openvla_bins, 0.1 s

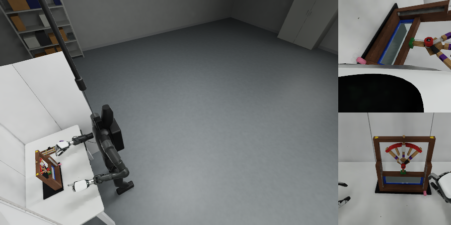R -1146 443 1698, -20 97 -16, -14 -19 -97, 14, tips -57 135 171, -53 172 165, -41 122 106, -58 127 97, -85 124 93. L -879 647 1495, -88 19 43, -45 -5 -89, 44, tips -5 120 188, -5 184 181, 5 124 115, 24 130 113, 45 130 116. Camera 1692, 0 -70 -72

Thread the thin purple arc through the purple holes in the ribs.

125 125 133 131 133 119 71 128 127 128 128 129 128 128 128 128 128 128 128 128 128 128 128 128 128 128 128 128 135 128 128 128 128 128 128 128 128 128 128 128 128 128 128 128
